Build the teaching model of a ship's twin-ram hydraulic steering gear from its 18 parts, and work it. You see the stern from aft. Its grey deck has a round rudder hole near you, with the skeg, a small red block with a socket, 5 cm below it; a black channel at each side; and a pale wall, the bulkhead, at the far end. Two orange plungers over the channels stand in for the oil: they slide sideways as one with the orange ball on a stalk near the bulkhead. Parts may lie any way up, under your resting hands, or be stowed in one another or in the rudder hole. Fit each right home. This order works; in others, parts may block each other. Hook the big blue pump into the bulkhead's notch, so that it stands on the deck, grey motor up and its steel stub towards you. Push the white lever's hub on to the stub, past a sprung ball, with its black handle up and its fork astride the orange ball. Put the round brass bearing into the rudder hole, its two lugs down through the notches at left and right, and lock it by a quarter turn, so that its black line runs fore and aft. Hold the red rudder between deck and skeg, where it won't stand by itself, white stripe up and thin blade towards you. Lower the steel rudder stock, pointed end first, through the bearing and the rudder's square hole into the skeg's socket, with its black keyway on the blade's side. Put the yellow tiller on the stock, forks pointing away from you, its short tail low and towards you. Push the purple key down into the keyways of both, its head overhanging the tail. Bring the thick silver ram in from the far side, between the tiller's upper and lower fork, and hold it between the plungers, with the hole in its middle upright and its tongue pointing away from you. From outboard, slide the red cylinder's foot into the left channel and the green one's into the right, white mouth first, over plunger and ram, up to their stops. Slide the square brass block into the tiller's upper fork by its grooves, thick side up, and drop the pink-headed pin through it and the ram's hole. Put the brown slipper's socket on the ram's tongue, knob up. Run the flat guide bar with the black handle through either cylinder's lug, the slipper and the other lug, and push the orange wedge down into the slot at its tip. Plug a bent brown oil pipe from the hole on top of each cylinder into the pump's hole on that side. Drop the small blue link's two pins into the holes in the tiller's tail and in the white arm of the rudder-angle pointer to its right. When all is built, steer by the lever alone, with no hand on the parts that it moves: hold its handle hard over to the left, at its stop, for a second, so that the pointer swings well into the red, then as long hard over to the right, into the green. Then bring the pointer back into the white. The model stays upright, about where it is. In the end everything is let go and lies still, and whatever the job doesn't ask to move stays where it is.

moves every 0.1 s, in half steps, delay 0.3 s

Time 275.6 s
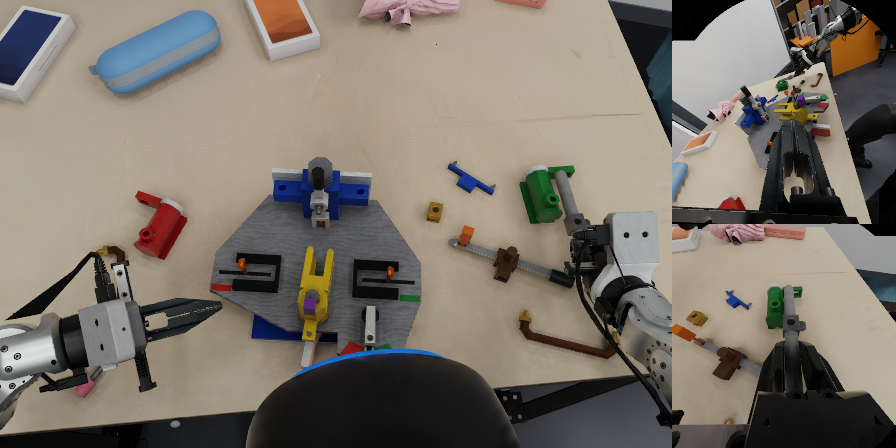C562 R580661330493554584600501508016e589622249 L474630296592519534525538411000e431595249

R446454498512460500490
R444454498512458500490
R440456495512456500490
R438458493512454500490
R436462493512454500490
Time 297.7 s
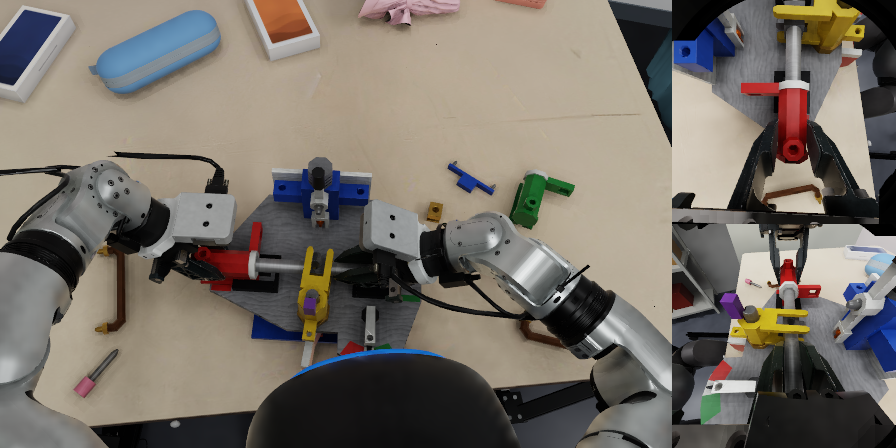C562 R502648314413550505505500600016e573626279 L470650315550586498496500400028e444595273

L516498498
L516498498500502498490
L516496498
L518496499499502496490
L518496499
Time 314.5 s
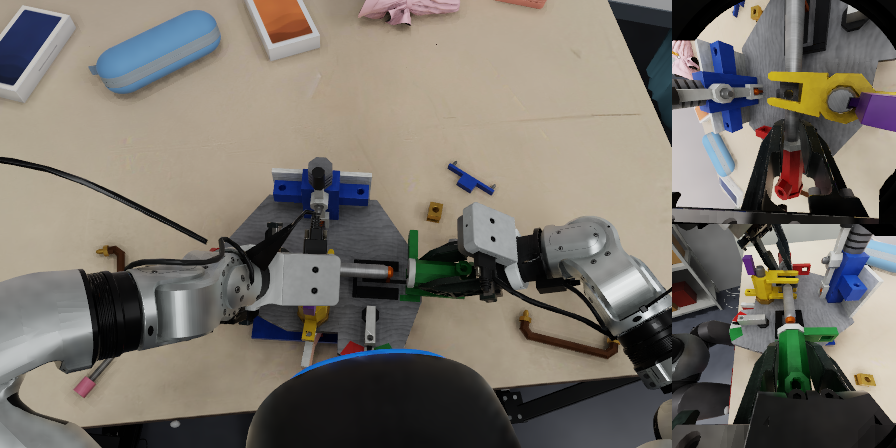C562 R526648312414551505507502600028e583623268 L488649315528584546497549413016e445586272

R503492507
R503492507
R503492505
R503492505
R502494502
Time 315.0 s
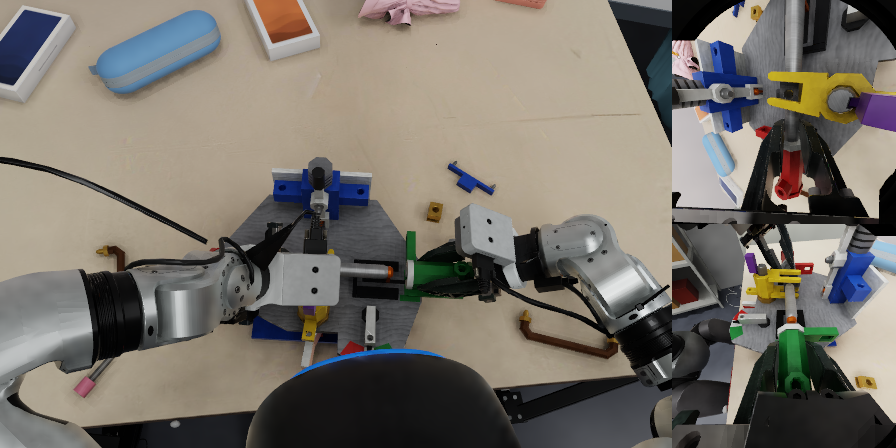C562 R526648312414551504505501600028e583623269 L488649315528584546497549413016e445586272

hold
hold
hold
hold
R496508499
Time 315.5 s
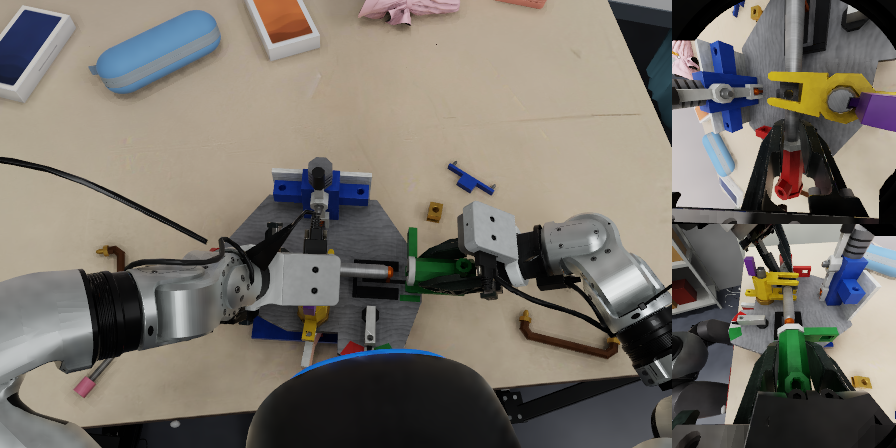C562 R527647313414550505506500600028e583623268 L488649315528584546497549413016e445586272

R490514499
R490512499
R494512499
R492508499
R486506498
R482504499
R480504499
R480504499
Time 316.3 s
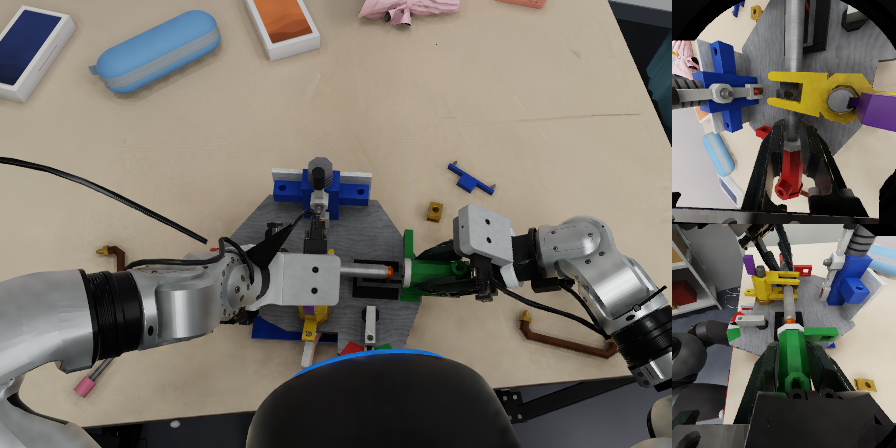C562 R525649313413550505506500600028e582624269 L488649315528584546497549413016e445586272

R480504499
R480502499
R482502499
R482502499
R482502499
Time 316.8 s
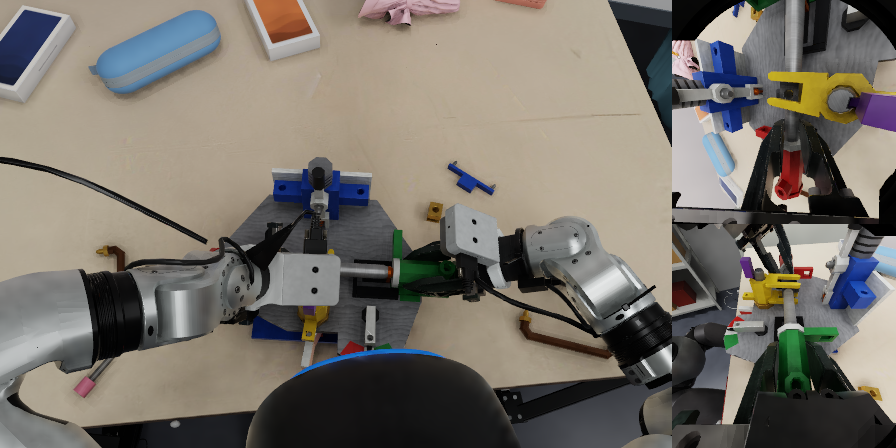C562 R522649313413550505506500600028e581625270 L488649315528584546497549413016e445586272

R486502500
R492502499
R494502499
R494502499
R496502499
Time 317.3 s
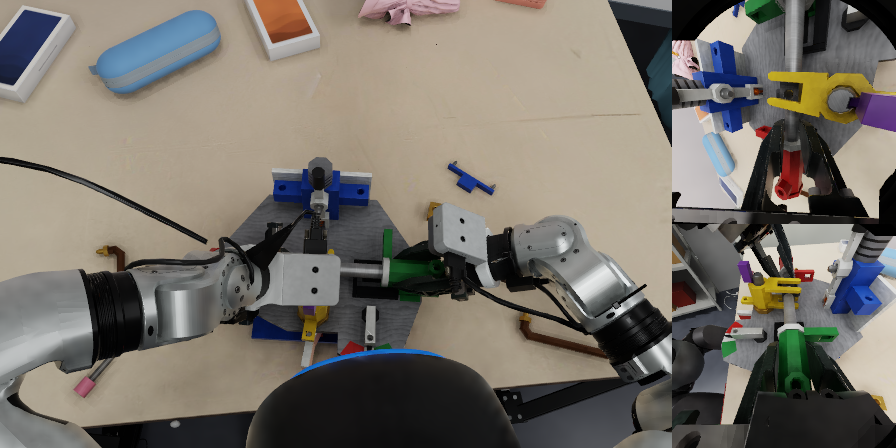C562 R519649313413550505506501600028e580625271 L488649315528584546497549413016e445586272

R496502499
R496502499
hold
hold
hold
hold
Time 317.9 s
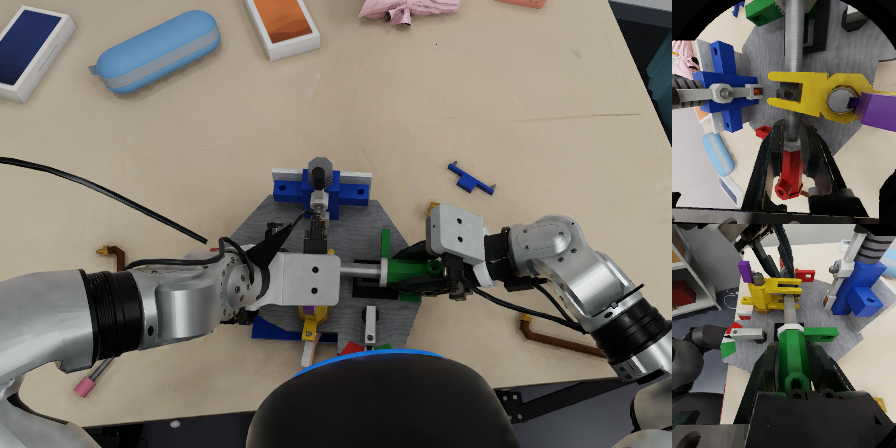C562 R519649313414550505505500600028e580625271 L488649315528584546497549413016e445586272

R490500499
R480496499500498502490
R484498500
R484498500
R486496500
R482496499
R488496498
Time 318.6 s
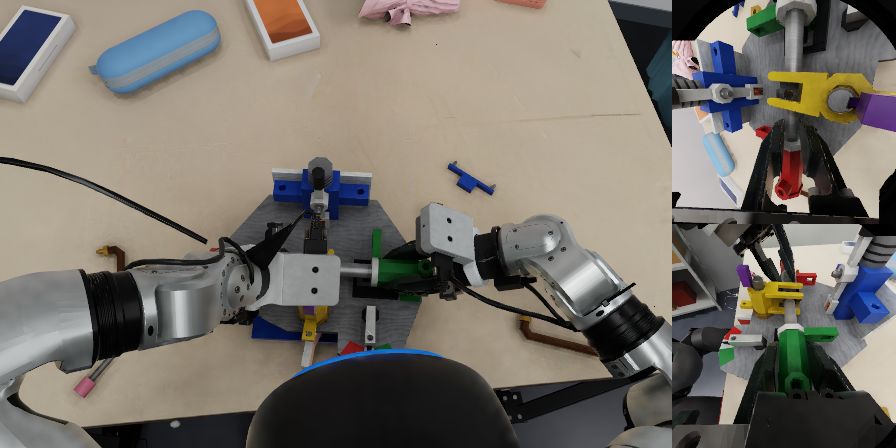C562 R516649313413550504505500600028e579626272 L488649315528584546497549413016e445586272

R486496498
R484496498
R482496499
R486496498
R492496499
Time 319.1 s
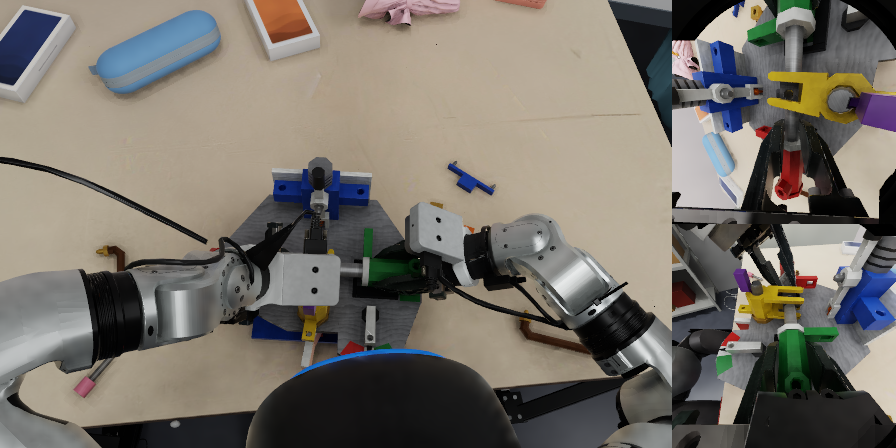C562 R513649313414550505506500600028e578626274 L488649315528584546497549413016e445586272

R492494497
R492494497
R492494497
R492494497
R492496497
R492496497
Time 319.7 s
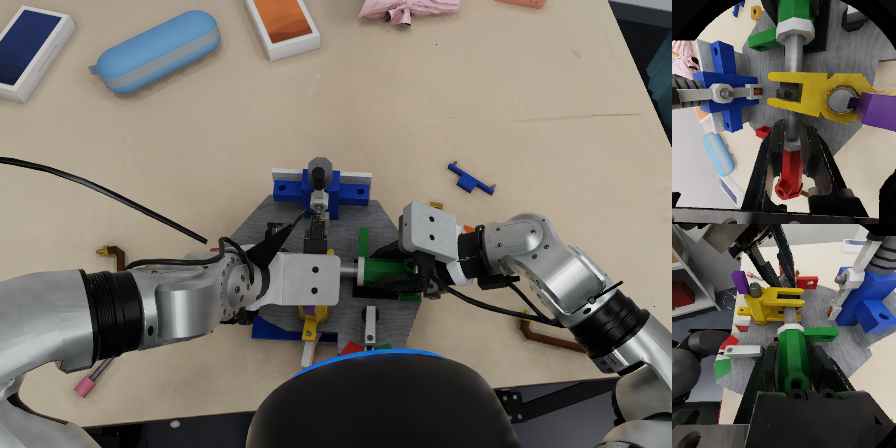C562 R512649313414551505506500600028e577626274 L488648315528584546497549413016e445586272

R492496497
R492496497
R492494497
R492496497
R492496497
R492496497
R496498497500498502519 L500500500500500500519
R500500500500500500519 L500500498500500500519
R500500500500500500516 L500500498500500500516
R502498502
R522486501 L494482487
R544474500 L487462478
R561464501496510497500 L463456476497494493500
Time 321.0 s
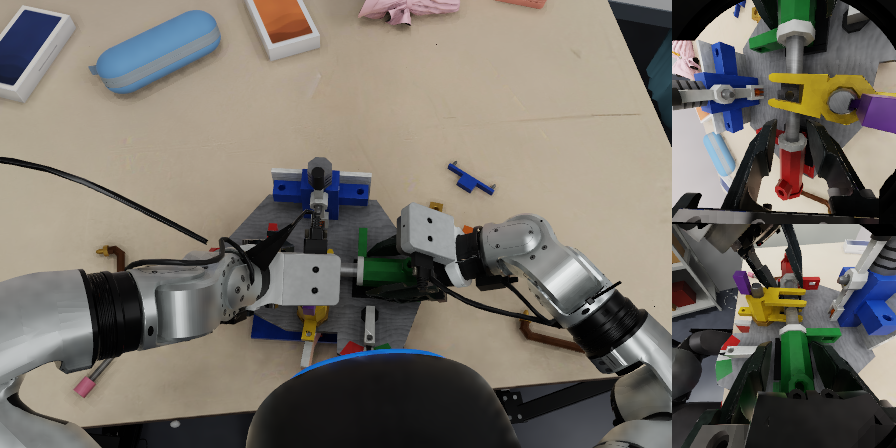C562 R512649313414551504505501600045e578626274 L489648315528584546497549413033e444585270

R561464501490520497500 L445464478494488487500
R540474500490518497500 L455480487494490489500
R534480503490522497500 L453492489494490487500
R535484507491526495500 L443498490494488483500
R541486508487530492500 L424496493495482479500
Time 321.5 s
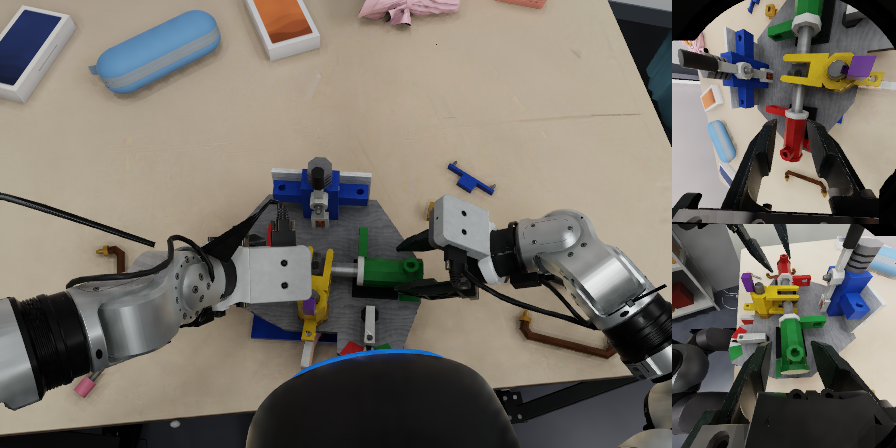C562 R521643312416553508512503599045e582621271 L480639312530582549506550413033e439584261

R536488513487530494500 L427504485493484481500
R536492517487532494500 L426508483493484481500
R536496519487532492500 L424512479495482481500
R533502523489532492500 L427516475495482479500
R529506524489532492500 L427520471493482479500
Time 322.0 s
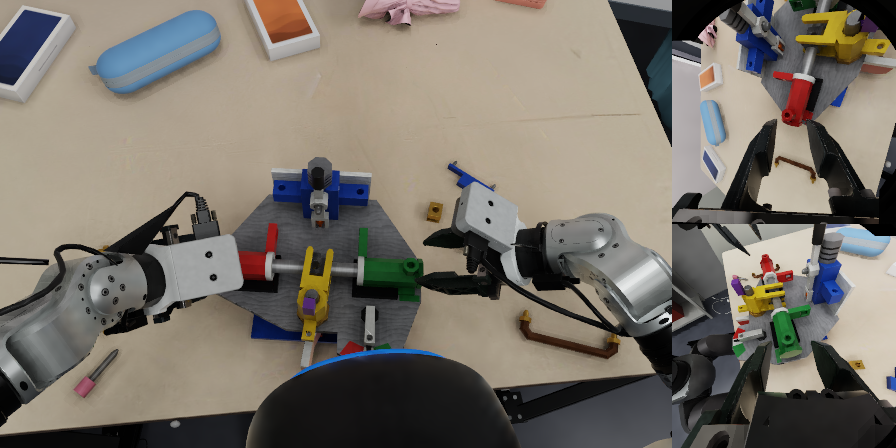C562 R527641314420557520530510595045e585617268 L465638310535579551525545414033e433587248

R526504528489532492500 L430524470493482479500
R522508529489534492496 L432526468495482477500
R522514529489534494500 L432530464495482477500
R522516529489534494500 L437530463496482475500
R522516531489534492500 L439532461496480475500
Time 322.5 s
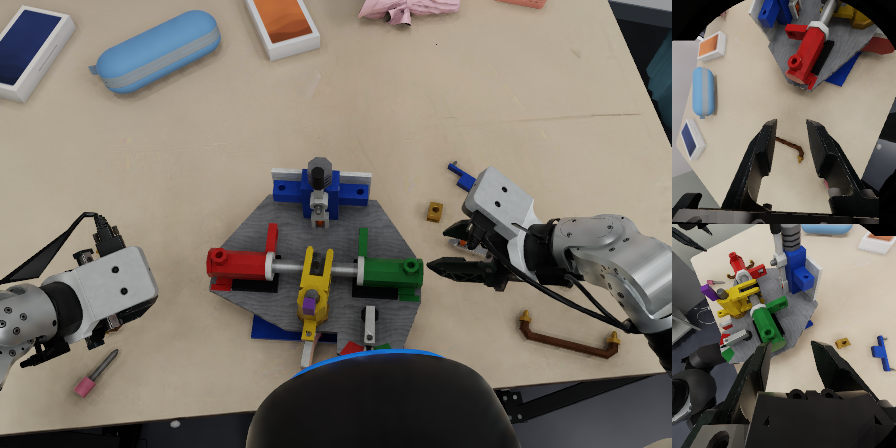C562 R531642319430564532551514585044e585617269 L448641305538575555544538419033e431591238

R519518533489536492500 L440536457496478473500
R520520529489534492500 L443536458496478475500
R520522529487534492495 L446540456496476473500
R519522533487536492495 L448542452496476473500
R516522529489532492500 L454538457497476475500
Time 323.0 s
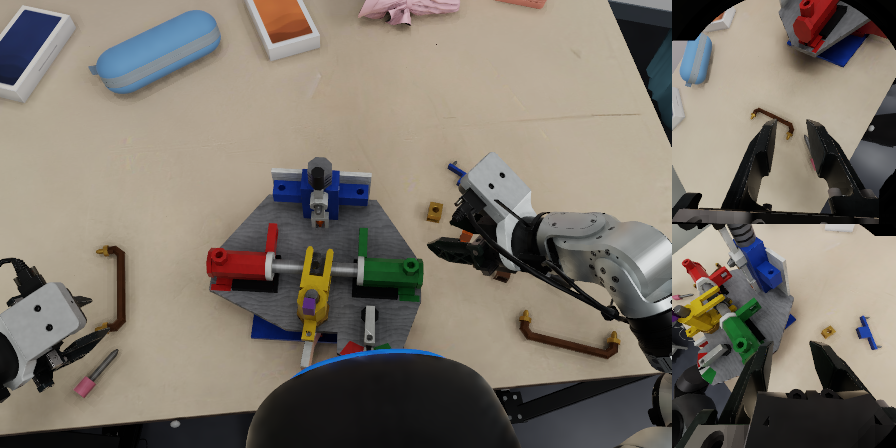C562 R533645324440569541568516572042e582620272 L436647298541570558559529424033e431592235

R516524529487534492500 L456538455499474478500
R518524531487536490500 L458544452499472476500
R515520524489532492500 L464536458501474480500e494546501
R517522523489532492500e486498514 L469532463503472482500e496548485
R513520522489532492500e486496514 L478526473504474484500
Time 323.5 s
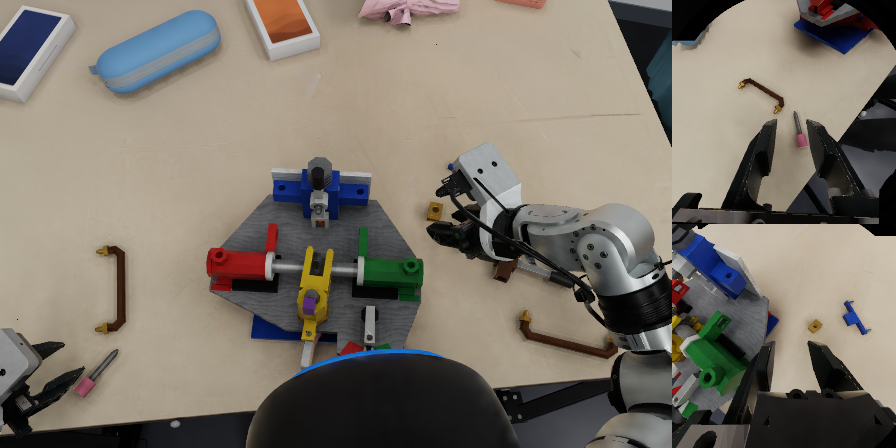C562 R534651332456575549585517550038e575624278 L427659286546564561575510434033e430597241

R509522522489530492500 L486526482506478485500
R505526521487534492500 L486514486503484492500
R509526523487538490500 L485502490500492500500
R506518517489528494500 L487498492
R510518514489530492500 L488504484496496501500
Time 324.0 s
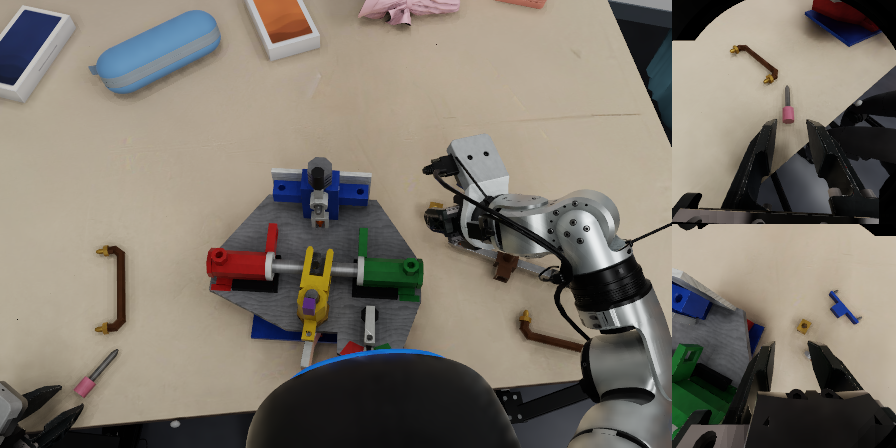C562 R535655337473581552595513529038e570626282 L425667280544558569585499447033e429607241

R510516512489530490500 L488506484496496501500
R505514511489528492500e458516512 L488506484496496501500
R509514509489530492500e456514512 L492504489e501498482
R509512509489532490500 L495502491e499496482
R519508511492530489500
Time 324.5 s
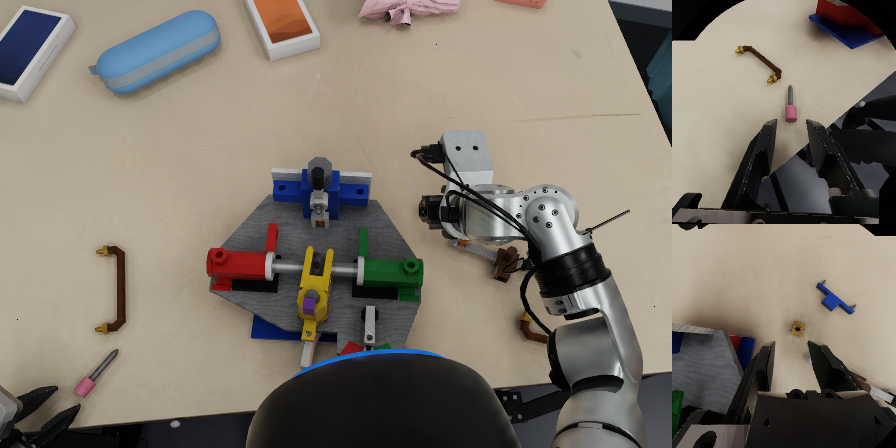C562 R535658340487586550599510508037e563627285 L424666280543557570585499448033e429608240

R511510508490534488500 L501494510
R511512506488538488500
R508510503491528491500 L499504492
R512504502495514493500e481502503 L499504494
R510500501499504494500e490502501
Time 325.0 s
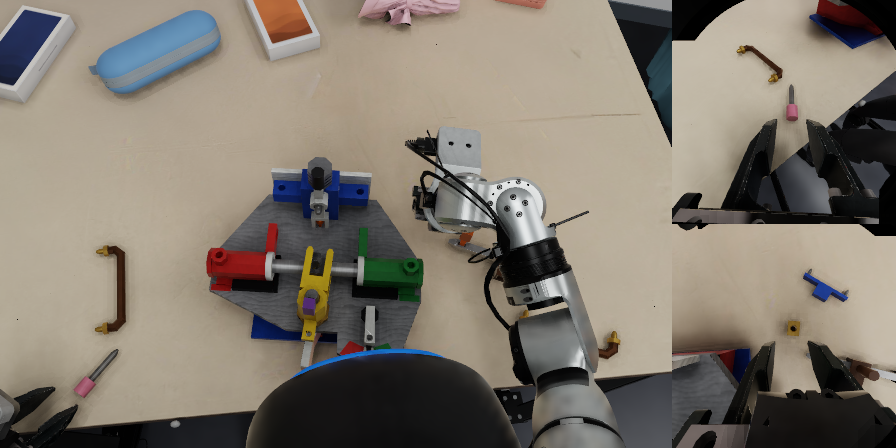C562 R534661341504590543598504483037e555629287 L423666279543557570585499448033e429608238

R506498503
R510496503
R505496505
R502498502
hold
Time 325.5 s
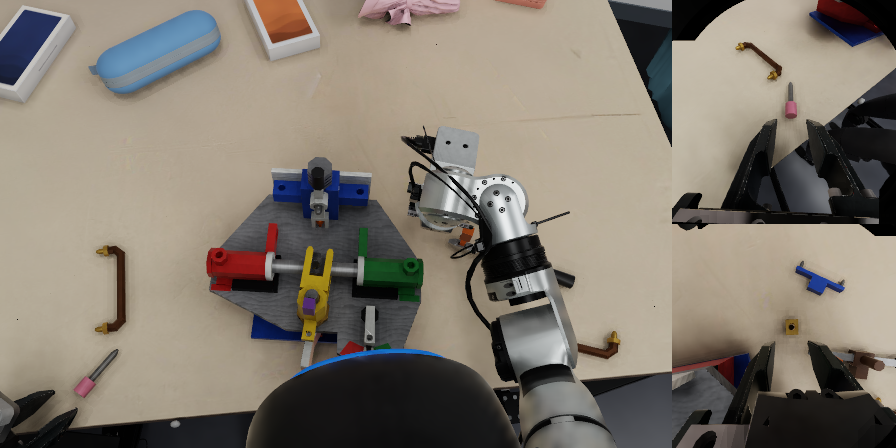C562 R535662341509591540597501476037e551630288 L423667279543558569585499448033e429608238

hold
hold
R501512508 L507510509
R502522512502498500500 L512516518
R504526515 L513520520
R503518510 L506512511
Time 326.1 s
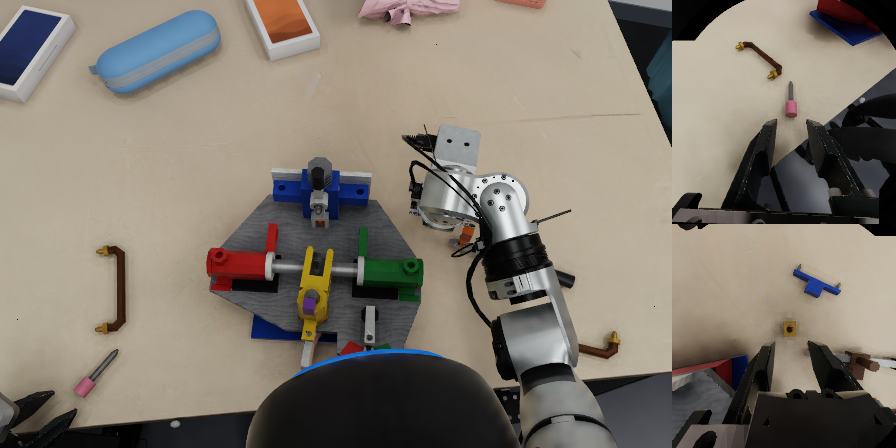C562 R536662341510591540597499477037e551629288 L423667279543558569586499448033e429608238

R503516507 L506510511
R503514508 L506508513
R503514508 L508510513
R503514508 L506510511e501506494
R501516506 L506508513e501506494
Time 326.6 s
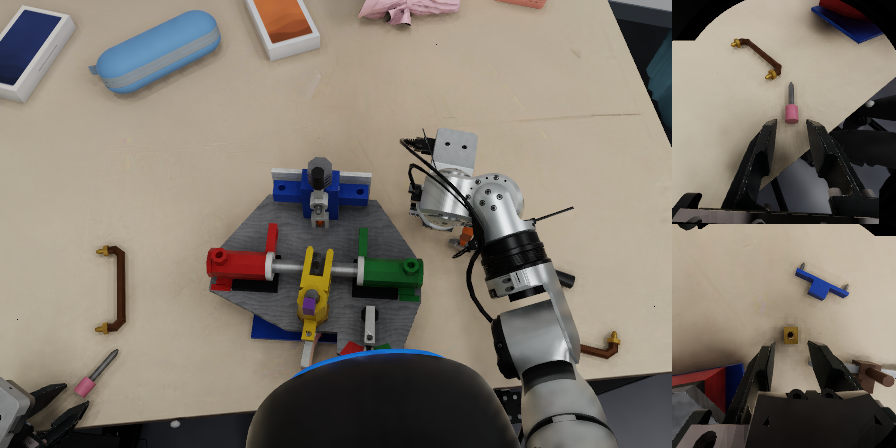C562 R536667344510591541598500478037e551628289 L425670282543558569586499448033e429610239

R501516508 L507504519
R501510506 L507500519
R499504504500500500463 L505500511502500500467
R500500502500498502463 L503498507502500500467
R500500502500500502477 L503498505500500500480
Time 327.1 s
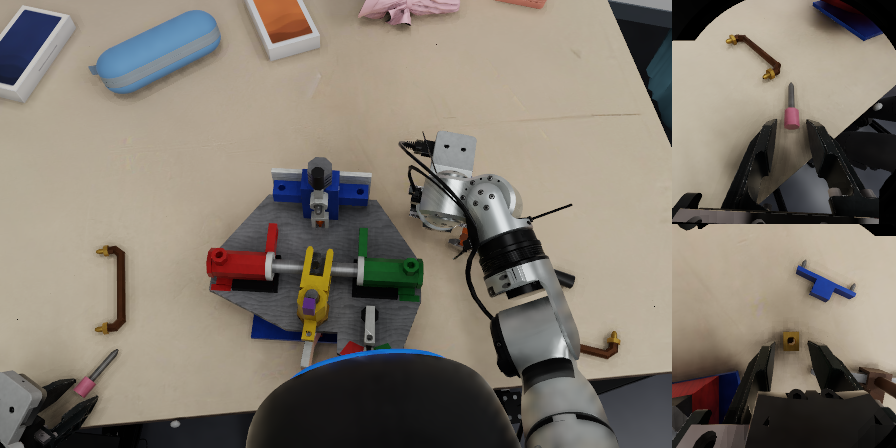C562 R537670345510591541597499478037e551628289 L427672284543559569586498448033e429611239

R498500500500500500483 L503498505500500500486
R498500500500500500483 L503498505500500498486
R498500500500500500483 L500498502502500500486
hold
hold
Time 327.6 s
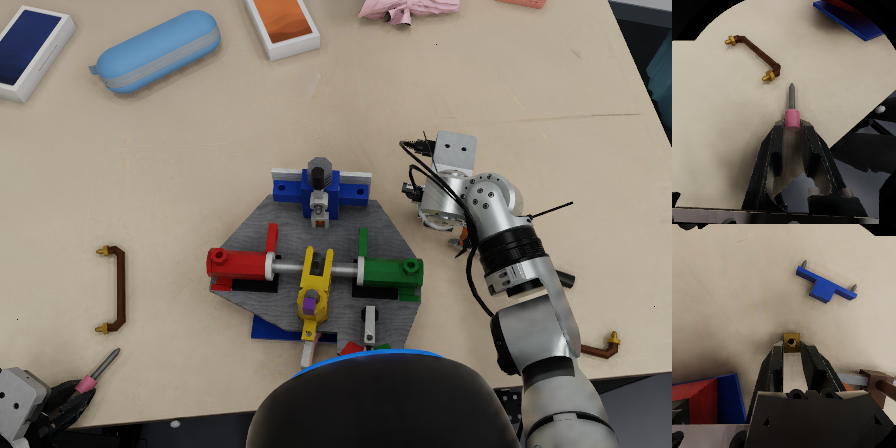C562 R537670345510591541597500478018e551627289 L427672284542559569586499448015e429611239

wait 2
R498478500 L500478500
R500456498 L500456500
R510440497502484502490 L523434505508514497490
R523438497501468504490 L549428509515528494490
R527440494502456502490 L571422514523538493490
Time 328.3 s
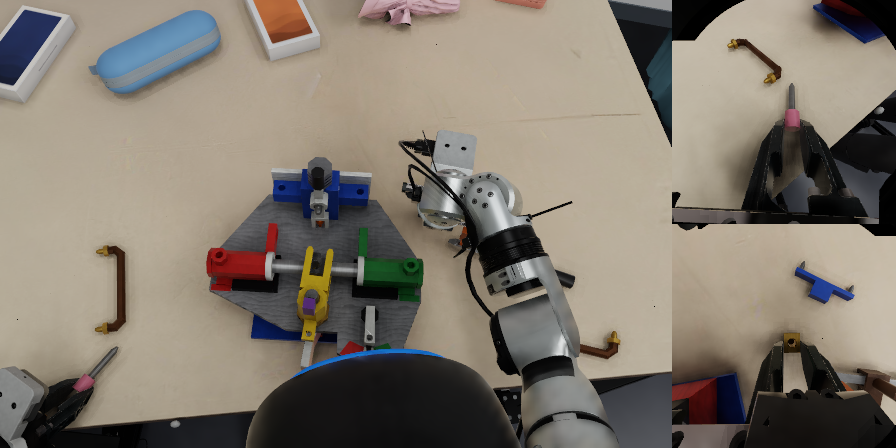C562 R537668345511591540598498478018e552626290 L426668285541558570586501449015e429608239

R514444490499452504490 L578418519527540496490
R502450488499454504490 L582430518527540496490
R500456488500458502490 L580440518525536496490
R498468488500466500490 L569454514519530495490
R499472490500470500490 L566454516519528497490
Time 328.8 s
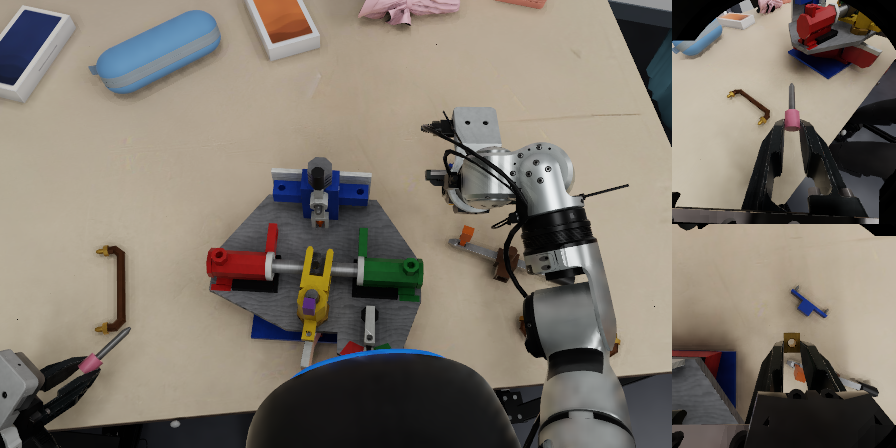C562 R542656345500590543600499502018e558621291 L436654287556548567575506434015e429600237

R493472491500470500490 L570452516521530497490
R495472493500474500490e522458499 L564458515519528497490
R493474491500472498490e523456497 L566460516519528497490
R490476488498470500490 L570458516521530497490
R482484487498474502490 L565462513519528497490
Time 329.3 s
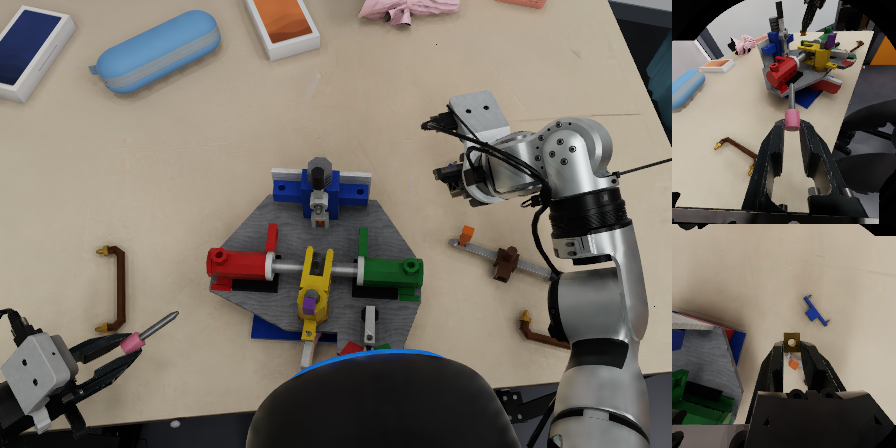C562 R540647343487590542595500530018e562613291 L452643291573536558557516419015e430597238

R486480488500472500490 L567462514521530497490
R478476485500466500490 L570460516525532496490
R485478492502474498490 L555468512521526497490
R475482490500472500490 L549468511521528497490
R468480485500468502490e503460496 L551462511523532497490
